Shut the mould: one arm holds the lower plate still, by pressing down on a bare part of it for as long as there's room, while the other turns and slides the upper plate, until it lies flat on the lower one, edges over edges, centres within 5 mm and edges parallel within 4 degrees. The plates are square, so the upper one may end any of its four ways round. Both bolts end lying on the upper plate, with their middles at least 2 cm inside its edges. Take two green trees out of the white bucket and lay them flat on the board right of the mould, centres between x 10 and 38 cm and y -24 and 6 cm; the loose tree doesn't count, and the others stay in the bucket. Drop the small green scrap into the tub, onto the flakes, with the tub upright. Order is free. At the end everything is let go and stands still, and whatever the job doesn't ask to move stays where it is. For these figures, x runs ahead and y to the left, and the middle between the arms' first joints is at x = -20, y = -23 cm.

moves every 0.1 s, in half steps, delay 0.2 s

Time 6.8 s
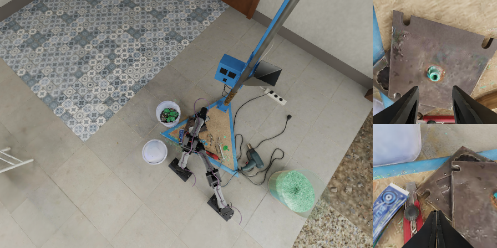C574 R509827328472563573593499536000 L534822344504600500555498416036

R487522502 L486526488491500504500
R489522495 L485524486491500504500
R489520495 L487522485491500504500
R490518497 L487522485491500504500
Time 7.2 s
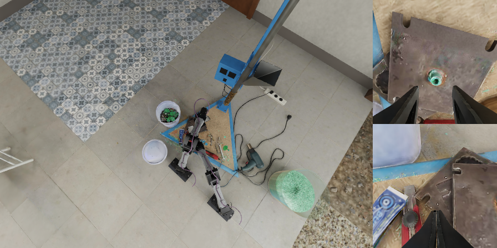C574 R509828330472563572593499536000 L534824345504600500554498416036

R490518497 L488518487491500504500
R490516497 L493510490494500502500
R492512496 L494504492
R494504499 L498498494
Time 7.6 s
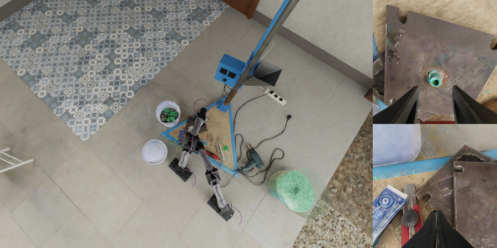C574 R508830330472564572593500537000 L533826344503600498554497416036

R498496501 L499498496
R500494503 L500496497
R501496502 L500496500
R501496502
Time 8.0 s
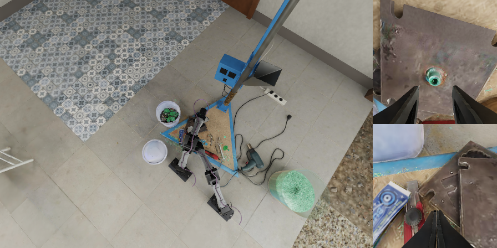C574 R507831329471565571593500538000 L532827343503600497554496416036

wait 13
R501502514 L501508502
R500506524 L503516500
R501512522 L503518500
R504536509495500496500 L503522500
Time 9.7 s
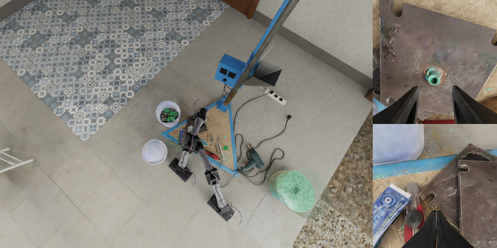C574 R506829331471563572593500538000 L532827343503600496554495416036

R506552498491500494500 L504522505
R506548498491500494500 L504520505
R506544495492500496500 L502522503
R506538495493500497500 L503526500
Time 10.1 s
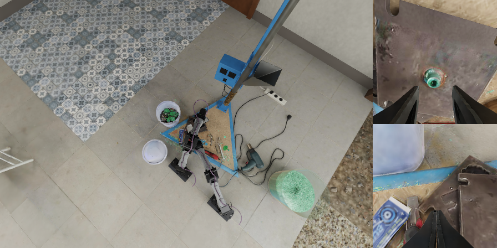C574 R505830334470561573593500538000 L532829343503600497554496416036

R505532496 L502528499
R505536496 L503524500
R505540496 L503522500
R505538496 L503520500
